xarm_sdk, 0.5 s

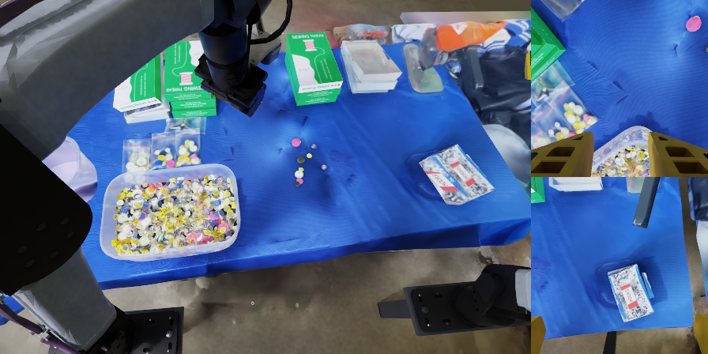R 277 -356 302, 45 -1 -89, -1 -100 1, 93. L 351 90 178, 23 -6 -97, -59 -80 -9, 32. Camera 16 84 552, 44 -7 -89, -8 -100 4
right.set_servo_cartesian([276.8, -356.5, 302.3, 179.6, -26.5, -0.2])
right.set_gripper_position(850)
left.set_servo_cartesian([351.1, 90.2, 178.0, -174.9, -12.7, -37.7])
left.set_gripper_position(289)

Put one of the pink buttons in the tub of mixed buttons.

left.set_servo_cartesian([367.5, 14.5, 137.3, -177.3, -11.1, -51.1])
left.set_gripper_position(293)
